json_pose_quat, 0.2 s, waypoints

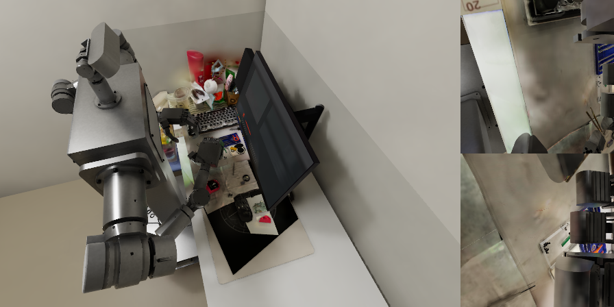R 265 98 62, 10 34 -93, -83 -50 -27, 5, tips -62 -83 121, -60 -94 119, -34 -105 112, -6 -90 64. L 164 200 109, -2 -49 -87, 99 12 -10, 68, tips -58 74 135, -71 150 129, -49 175 130, -11 105 32. Camera 181 -537 973, 16 55 -82, 96 -28 0
{"right": {"position": [0.265, 0.098, 0.062], "rotation": [0.177, -0.864, 0.470, 0.039], "gripper": 0.005, "thumb": [-0.062, -0.083, 0.121], "index": [-0.060, -0.094, 0.119], "middle": [-0.034, -0.105, 0.112], "ring": [-0.006, -0.090, 0.064]}, "left": {"position": [0.164, 0.200, 0.109], "rotation": [0.157, 0.632, 0.732, -0.201], "gripper": 0.068, "thumb": [-0.058, 0.074, 0.135], "index": [-0.071, 0.150, 0.129], "middle": [-0.049, 0.175, 0.130], "ring": [-0.011, 0.105, 0.032]}}

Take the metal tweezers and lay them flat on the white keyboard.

{"right": {"position": [0.267, 0.096, 0.067], "rotation": [0.182, -0.854, 0.484, 0.049], "index": [-0.060, -0.094, 0.118]}, "left": {"position": [0.178, 0.199, 0.114], "rotation": [0.173, 0.629, 0.730, -0.202], "gripper": 0.066, "thumb": [-0.058, 0.076, 0.134], "index": [-0.069, 0.145, 0.128], "middle": [-0.047, 0.170, 0.130]}}
